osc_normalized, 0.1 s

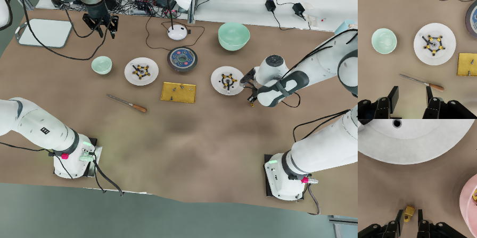R 369 -395 35, 3 -9 -100, 77 -64 8, 26. L 422 352 384, 0 0 -100, 2 -100 0, 46. Camera -230 -12 1044, 40 3 -92, 9 -100 1

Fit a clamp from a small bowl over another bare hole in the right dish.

[-0.001, 0.002, -0.004, 0.024, 0.001, -0.104, 0.42, 0.000, 0.000, 0.000, 0.000, 0.000, 0.000, -0.03]
